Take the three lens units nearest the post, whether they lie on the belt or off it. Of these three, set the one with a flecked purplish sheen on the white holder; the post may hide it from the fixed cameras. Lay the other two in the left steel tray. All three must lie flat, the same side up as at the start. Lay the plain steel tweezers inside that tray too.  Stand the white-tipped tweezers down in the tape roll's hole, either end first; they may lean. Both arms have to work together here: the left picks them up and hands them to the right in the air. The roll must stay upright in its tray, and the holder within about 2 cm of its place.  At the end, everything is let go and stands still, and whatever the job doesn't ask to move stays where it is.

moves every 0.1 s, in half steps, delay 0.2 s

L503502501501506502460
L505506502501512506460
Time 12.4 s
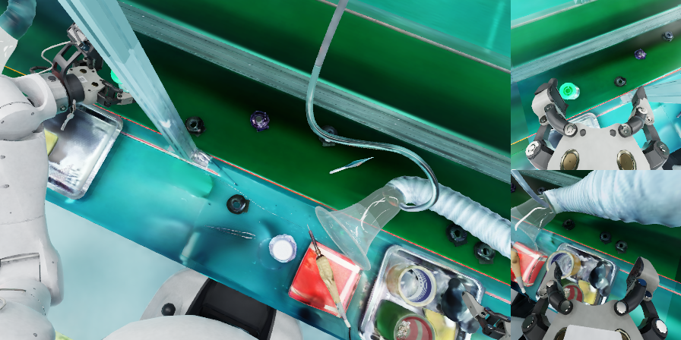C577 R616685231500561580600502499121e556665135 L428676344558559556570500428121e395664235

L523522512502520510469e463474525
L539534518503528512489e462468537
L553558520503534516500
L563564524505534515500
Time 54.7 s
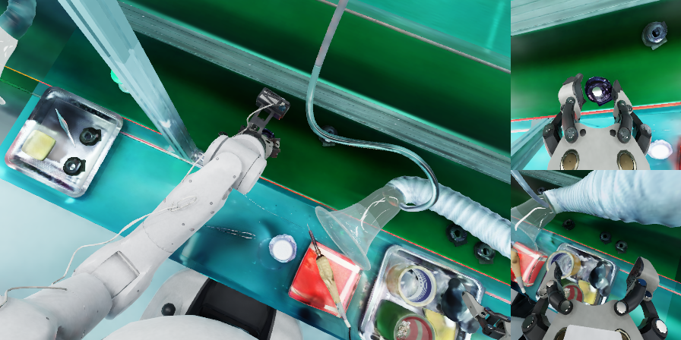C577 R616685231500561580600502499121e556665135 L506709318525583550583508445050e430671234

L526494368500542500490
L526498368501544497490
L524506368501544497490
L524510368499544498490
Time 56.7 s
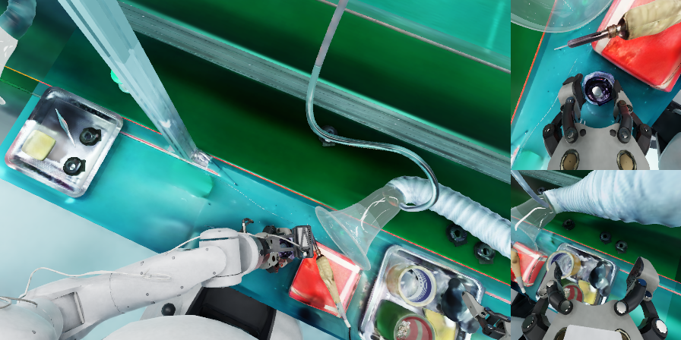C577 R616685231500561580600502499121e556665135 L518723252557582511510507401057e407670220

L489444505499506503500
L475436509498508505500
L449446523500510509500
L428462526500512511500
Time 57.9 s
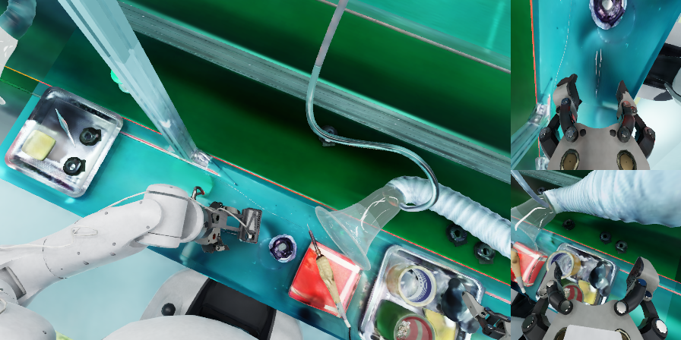C577 R616685231500561580600502499121e556665135 L481712261537593498485503401067e384658234

L494518505e497492512
L496508500e497494512
hold
hold
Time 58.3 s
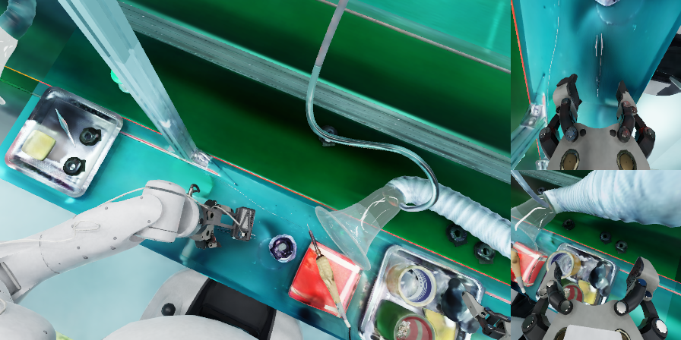C577 R616685231500561580600502499121e556665135 L477717262534594496482503402067e382656236

hold
L502508499498502501468
L504516500498504501468
L506522499500506500479
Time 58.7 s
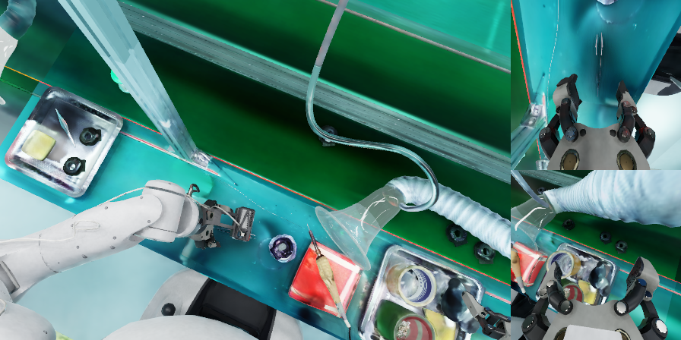C577 R616685231500561580600502499121e556665135 L477718262534594496482503402062e382656236

L505526498
L503524497
L501520497
L499514498e501498506
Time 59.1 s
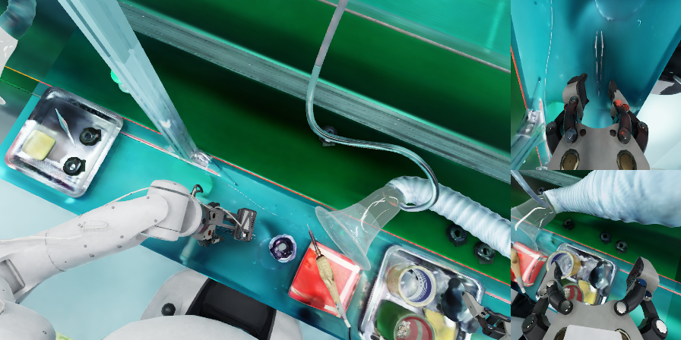C577 R616685231500561580600502499121e556665135 L478722262534594496480503402036e383656237

L499510498e499498507
L500504500
hold
hold
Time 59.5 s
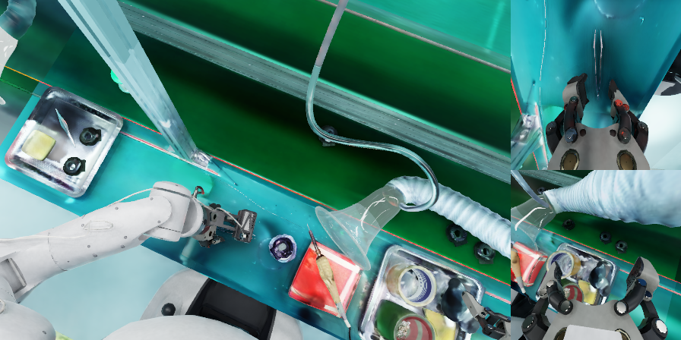C577 R616685231500561580600502499121e556665135 L478725262534594495479502402036e384656237

hold
L501500502500500500463
L501500502500500500463
L500500500500500500476
hold
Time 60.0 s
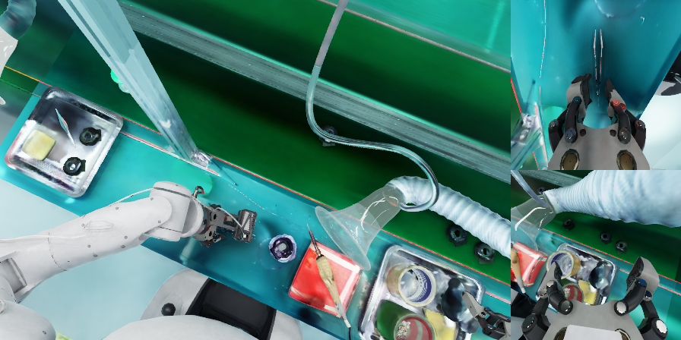C577 R616685231500561580600502499121e556665135 L478725262534594495479502402014e384656237

hold
hold
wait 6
R497500499501498502460 L513490494498504495496
R493500499501494502460 L526480489494506492496
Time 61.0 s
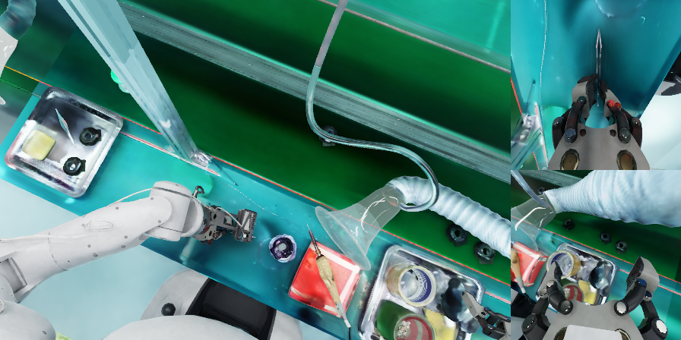C577 R616685231500561580600502499121e556665135 L478725262534594495479502402005e384657237

R474498496502488504460 L548464480490510483496
R456498496501484506460e512468459 L564452476488512477496
R431496492499480507461e508460446 L581444466482514471496
R410498486497476508474 L596438461478518466496
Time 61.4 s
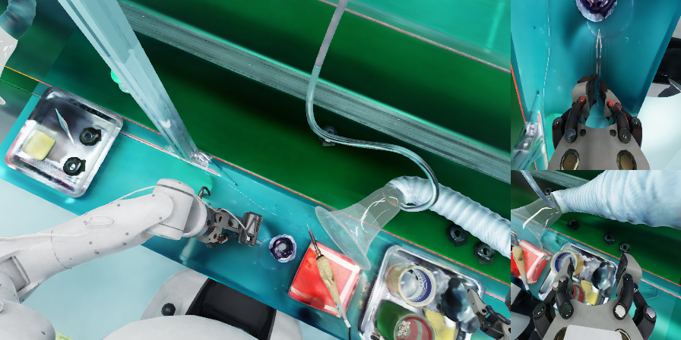C577 R613684231494559581600504504073e556664133 L484720258541590487474498403005e386658238

R393494487499470512490 L603440456473518464496
R386490486497468512500 L605442455472518462496e551514536
R383488485493464514500e523446454 L608446452470516463496e558512537
R381486484494462516500e537440459 L605452451469516466496
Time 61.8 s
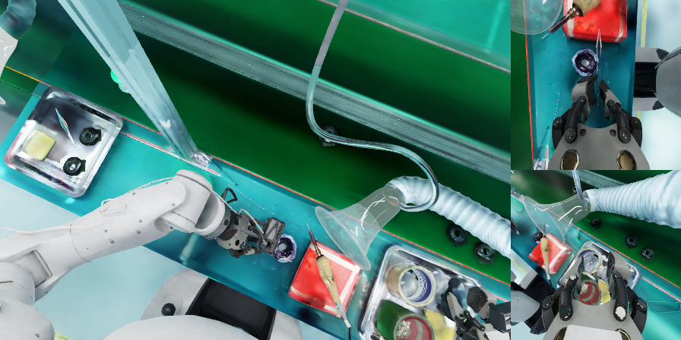C577 R595682229476558578597511522041e557657124 L504708249559574467461490408005e394661241

R383486478492458517500 L600454450471514469496
R383484478492456517500 L595458453471512476496
R390492486493460514500 L582462459474510481496e564502530
R394498493495462513500 L571468464478508486496e554494537
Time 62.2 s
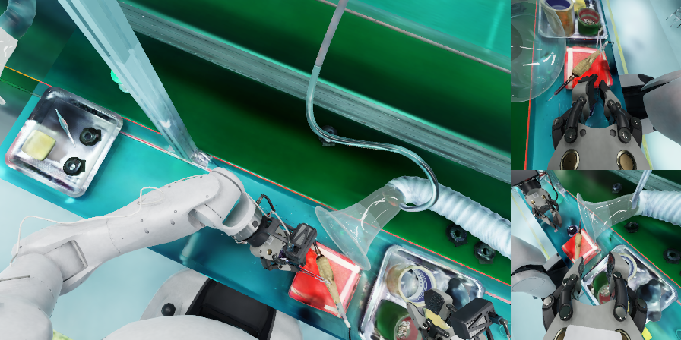C577 R572678226450556566586523546041e563647118 L524698239569549447448481416005e407665245

R408508504496470511500 L545482478486506493496
R422516513497478508500 L530486484489504494496
R442518517498486505500 L513494494494502496496
R455518518499490503500 L504500500e496482535
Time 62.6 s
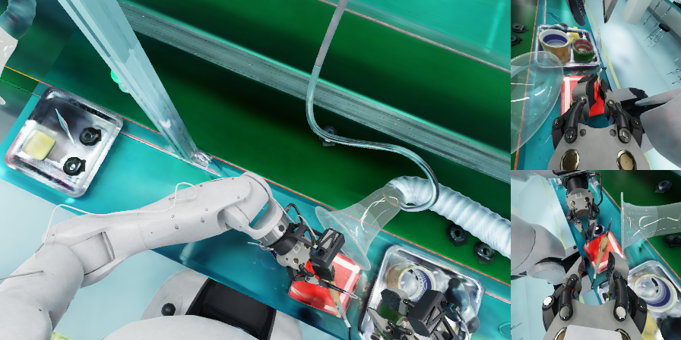C577 R553679226432553550571531563041e570644120 L536692232570534437442475422005e418665250

R470512516499494503500 Le489476544
R479508512 L495506504
R490506507
R497502503e510494502
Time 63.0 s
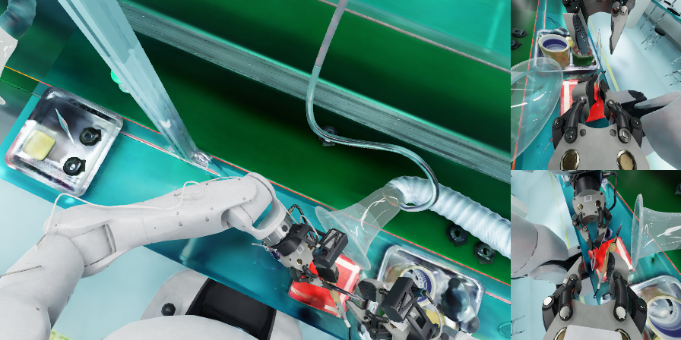C577 R545682229428552546567534567041e572647124 L538692231570532436441474423005e418663254

Re511492500
hold
hold
hold
